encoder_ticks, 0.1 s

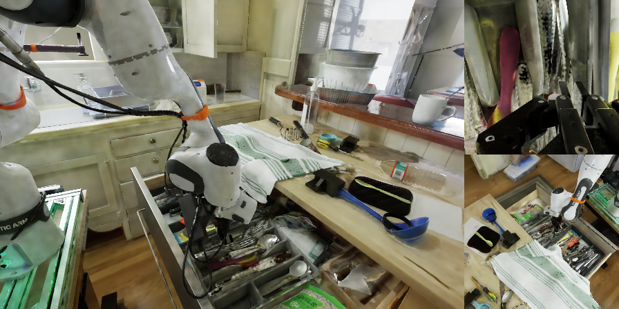R joints -29 29 11 -134 31 162 -45, 481 -132 -130, 11 22 -97, 7 97 23, 13. Camera 273 -598 417, 40 80 -45, 90 -43 4
1721,2373,2173,518,2406,3893,1535,13

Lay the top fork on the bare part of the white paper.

1713,2404,2183,530,2412,3910,1526,13
